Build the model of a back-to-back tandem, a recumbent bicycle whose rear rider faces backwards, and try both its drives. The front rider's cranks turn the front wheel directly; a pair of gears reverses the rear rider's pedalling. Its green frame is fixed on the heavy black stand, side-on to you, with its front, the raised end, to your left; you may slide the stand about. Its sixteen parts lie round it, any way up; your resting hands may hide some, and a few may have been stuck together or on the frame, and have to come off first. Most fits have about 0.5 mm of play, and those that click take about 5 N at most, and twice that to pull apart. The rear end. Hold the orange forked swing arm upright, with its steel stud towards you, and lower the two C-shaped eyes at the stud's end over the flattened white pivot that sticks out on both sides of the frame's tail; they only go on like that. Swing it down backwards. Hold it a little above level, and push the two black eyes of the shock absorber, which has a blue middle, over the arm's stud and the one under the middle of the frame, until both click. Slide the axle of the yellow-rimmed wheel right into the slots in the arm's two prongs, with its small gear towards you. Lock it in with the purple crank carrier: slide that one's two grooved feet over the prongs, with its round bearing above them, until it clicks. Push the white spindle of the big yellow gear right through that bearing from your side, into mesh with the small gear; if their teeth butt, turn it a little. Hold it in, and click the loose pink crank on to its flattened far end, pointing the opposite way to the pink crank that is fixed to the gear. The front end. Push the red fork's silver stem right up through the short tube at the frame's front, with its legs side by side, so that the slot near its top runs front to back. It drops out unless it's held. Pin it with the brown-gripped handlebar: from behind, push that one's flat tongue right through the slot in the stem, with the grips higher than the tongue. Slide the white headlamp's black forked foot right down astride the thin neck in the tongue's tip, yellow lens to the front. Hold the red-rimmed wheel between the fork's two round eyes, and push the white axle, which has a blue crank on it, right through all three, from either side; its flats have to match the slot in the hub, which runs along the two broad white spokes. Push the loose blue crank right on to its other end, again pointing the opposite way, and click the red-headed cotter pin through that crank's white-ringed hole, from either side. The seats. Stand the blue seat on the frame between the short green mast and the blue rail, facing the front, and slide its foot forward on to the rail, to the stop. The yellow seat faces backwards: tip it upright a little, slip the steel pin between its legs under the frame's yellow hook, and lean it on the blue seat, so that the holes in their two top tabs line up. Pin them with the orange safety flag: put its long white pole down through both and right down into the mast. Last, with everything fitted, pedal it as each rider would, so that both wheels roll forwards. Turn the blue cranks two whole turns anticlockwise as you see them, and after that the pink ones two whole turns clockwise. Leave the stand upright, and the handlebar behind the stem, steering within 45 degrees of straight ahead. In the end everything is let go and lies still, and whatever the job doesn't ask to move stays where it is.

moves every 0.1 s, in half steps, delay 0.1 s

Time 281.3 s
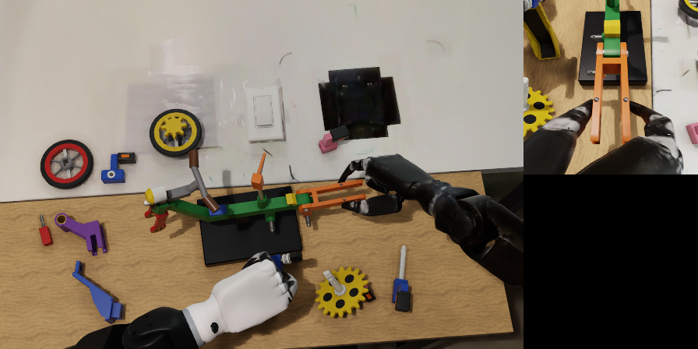C569 R534750338427567487483501599032e615717278 L507744305527574562590457512015e416740262

L541550518513500535490e547476557
L537542517513498531490e543470556
L521522514510500521490
L515518513508500517490
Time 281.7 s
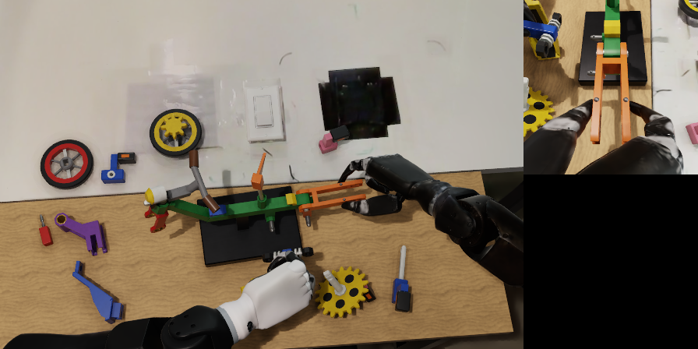C569 R534750338427567487483501599032e615717278 L513754308510574567597477511015e423738269

L510520517512496519490
L511522515510496519490e527478531
L511516507505500513490e517472530
L507508513507500513490
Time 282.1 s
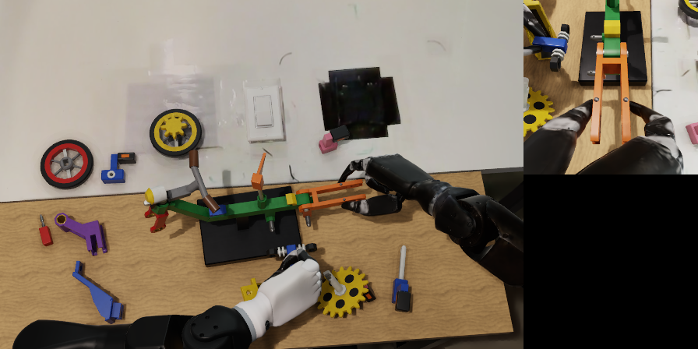C569 R534750338427567487483501599032e615717278 L515758310500571571598487513015e428736273

L503506514509498511490
L505508511509498511490
L503510508507498511490
L505510511507498511490e516480520
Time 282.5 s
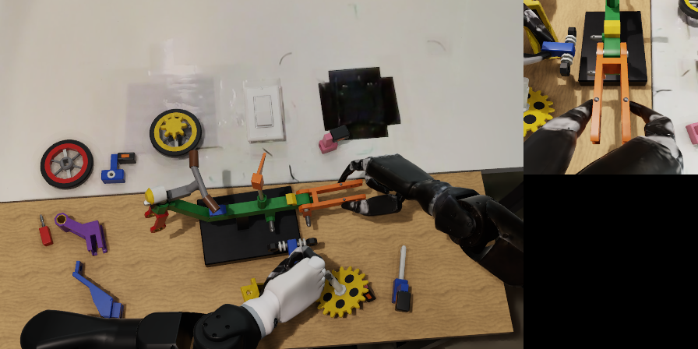C569 R534750338427567487483501599032e615717278 L515759313494567574599492515015e430734276

L503508510507498511490e516478522
L503502508505500507490
L504498504
hold
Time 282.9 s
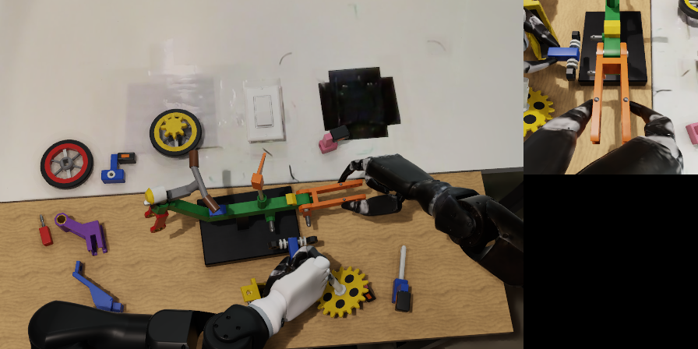C569 R534750338427567487483501599032e615717278 L515761314489564576599498515015e433732278

hold
hold
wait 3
L500496504500498498490
L499494510502496498490
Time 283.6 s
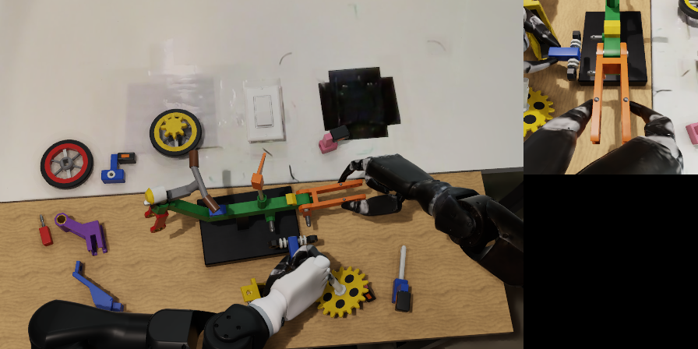C569 R534750338427567487483501599032e615718278 L515761315489564576599498516015e433732279

L499494514502494496490
L501496508
hold
hold
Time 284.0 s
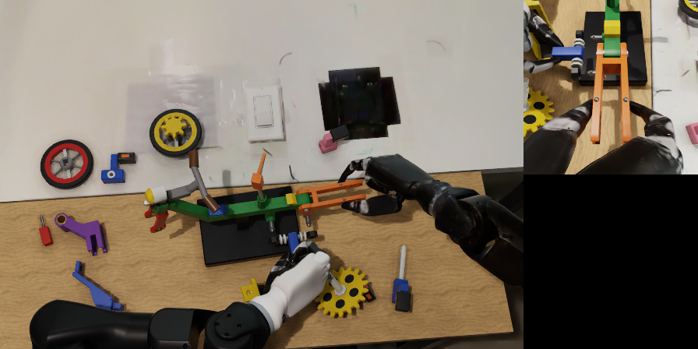C569 R534750338427567487483501599032e615718278 L515760316489563577598496517015e433732279

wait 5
L498500504
L497500510
L495502512
L497502512
L497500514
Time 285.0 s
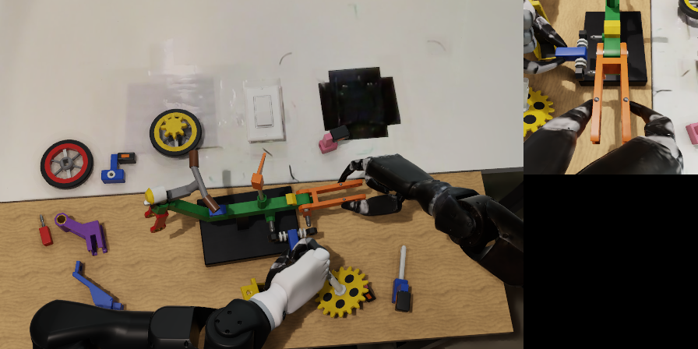C569 R534750338427567487483501599032e615718278 L515761318488563577598496518015e433732279

L497498516
L497498510
L497498506
L495498506
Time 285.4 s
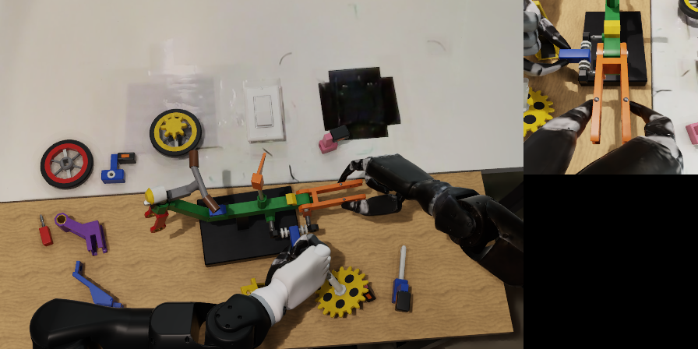C569 R534750338427567487483501599032e615718278 L516761319489563577598496517015e433731279

L495498506
L495498506
L495498506
L496500504
L496500504
L498500502
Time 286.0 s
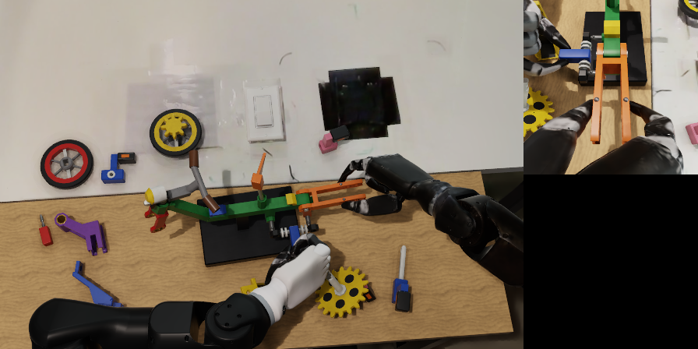C569 R534750338427567487484501599032e615718278 L516760319490564576598496517015e433731279

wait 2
L498500500
L496500498
L496500498
L494502497
L494502497
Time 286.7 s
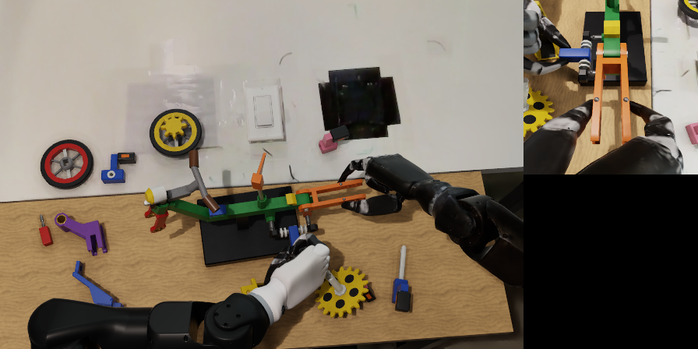C569 R534750338427567487484501599032e615717278 L515760319490564576598496517015e433731279

L492502497
L494502497
L494502499
L500502504
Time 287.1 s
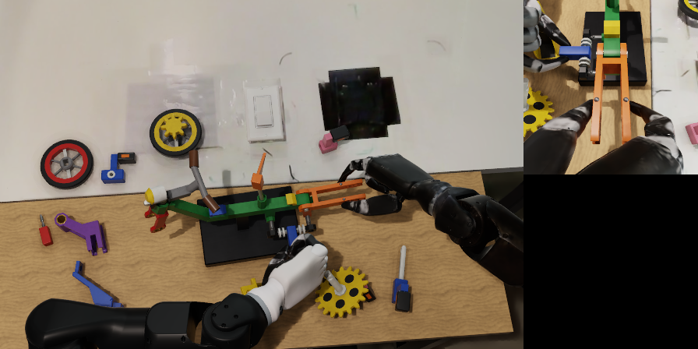C569 R534750338427567487484501599032e615718278 L515760319490564577598496517015e432731279

L503502508
L503502506e505490509
L502500504e503490506
L502498500
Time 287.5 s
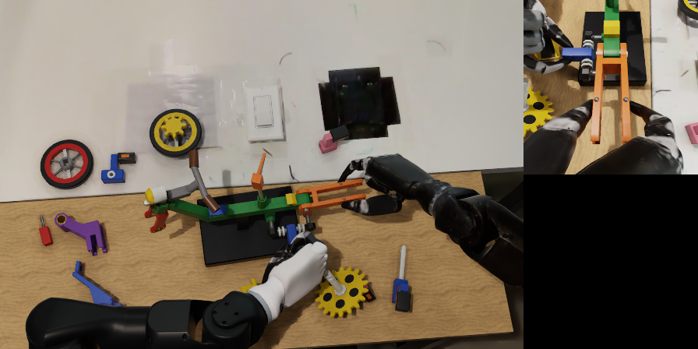C569 R534750338427567487484501599032e615717278 L515761320489564576598496517015e432730279

L504498500
L504498500
L502496500
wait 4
L502498498
L502496496
L502494496
L500494498
L500498502
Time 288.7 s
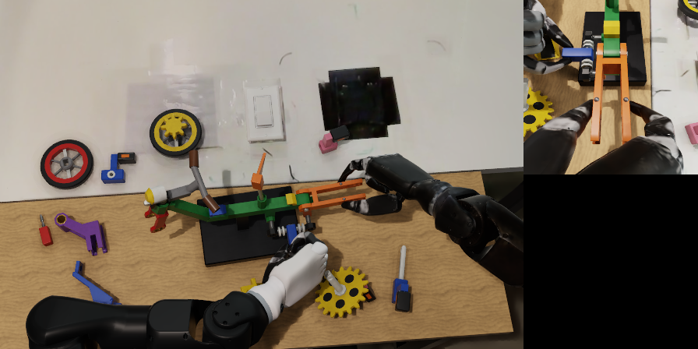C569 R534750338427567487484501599032e615717278 L515761320489564576598496517015e432729280

L499500508
L499500506
L499500506
L500500504
L498498504
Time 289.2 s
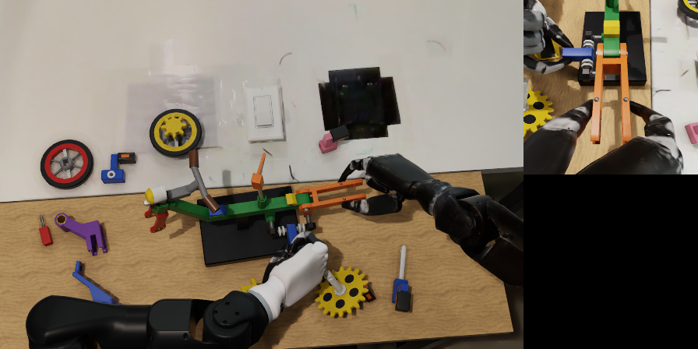C569 R534750338427567487484501599032e615717278 L515761320489564576598496517015e433729280

L500498504
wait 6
L498496502
L498492500
L500492500500500504490
L502492498499500506490
L504494500501500508490
L506498501501502506490
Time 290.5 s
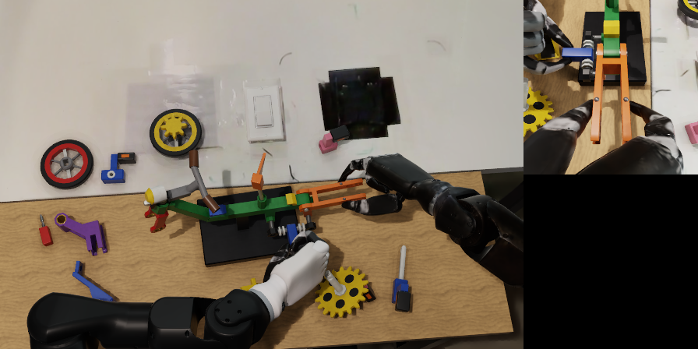C569 R534749338427567487484501599032e615717278 L515761320487565575598498518015e433728281

L506502501
L502506502502500500490
L498506504502500496490
L492508503503498494490
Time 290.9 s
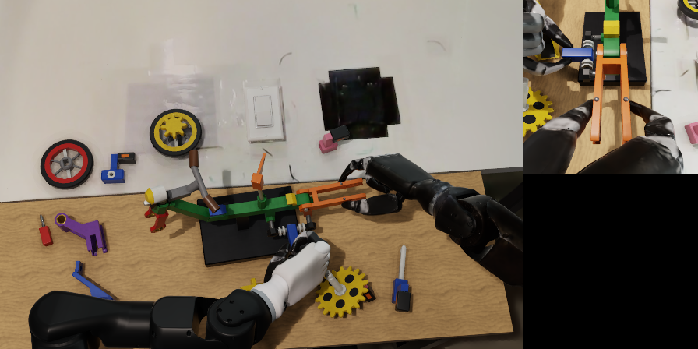C569 R534749338427567488484501599032e615717278 L515761320487564576599500517015e434728281

L494506501501498492490
L494506497501500492490
L494504497499500492490
L492502497499500492490
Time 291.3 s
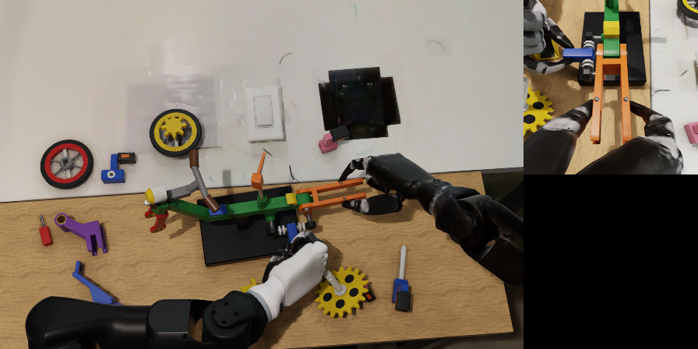C569 R534749338427567488484500599032e615717278 L515761320491563577598494517015e432730279

L494498497
L494494497498498502490
L498494498497498506490
L500494500499498508490
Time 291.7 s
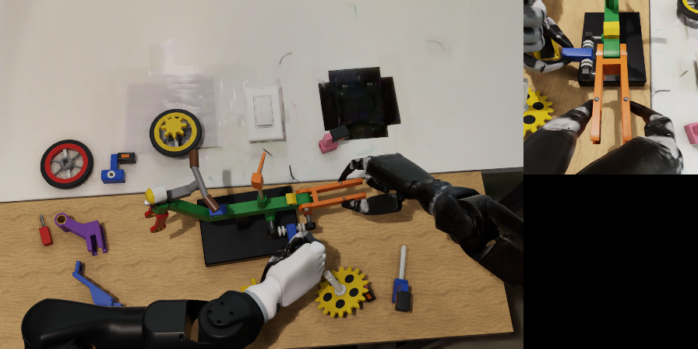C569 R534749338427567488484501599032e615717278 L515760320491564576598494516015e431730279

L500498504
L499502506
L499502506
L500502504
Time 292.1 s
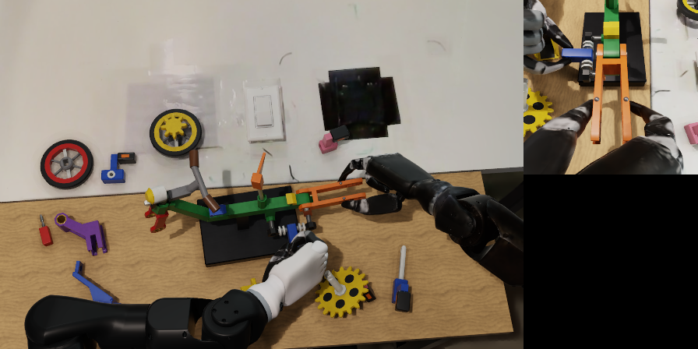C569 R534749338427567488484500599032e615717278 L515761320490564576598495517015e432729280

hold
L498500504
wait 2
L503500494
L505500488
L503500484
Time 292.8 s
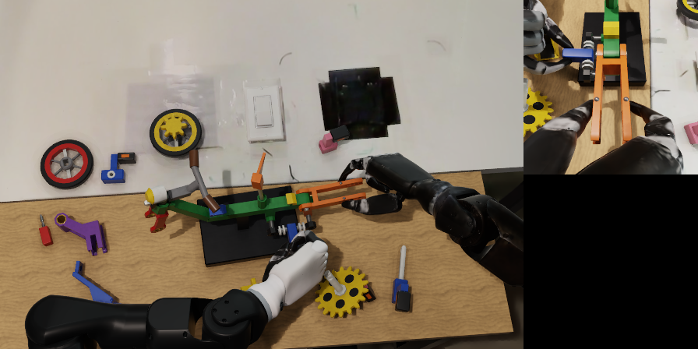C569 R534749338427567488484500599032e615717278 L515761320489564576598496518015e432729280

L503502484
L506502482
L506504478
L506506476
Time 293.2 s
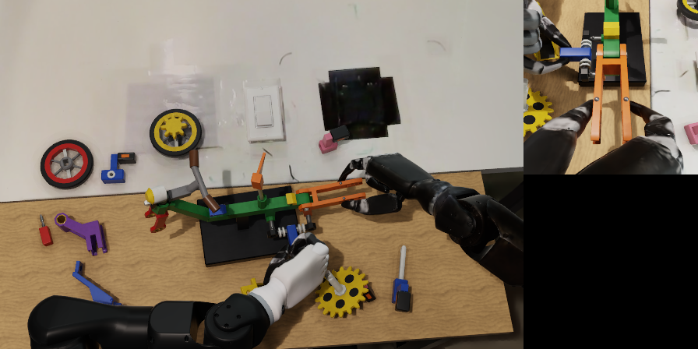C569 R534749338427567488484500599032e615717278 L515760319488563577598496518015e433730280

L506508480
L503510484
L503510484
L503510484
